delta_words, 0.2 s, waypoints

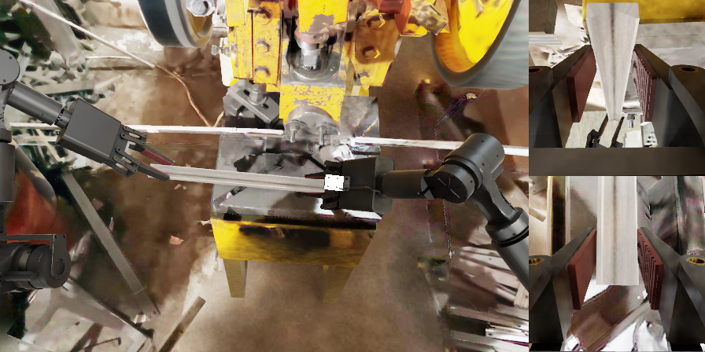R 101 860 478, -48 77 42, 10 -43 90, 30. L -218 857 519, 72 69 -8, 12 0 99, 28. Camera 935, 0 86 50, 100 0 0

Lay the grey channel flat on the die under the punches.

R right 12 up 9 away 2 tipleft 1 close 30 L right 11 up 16 tipleft 1 close 27
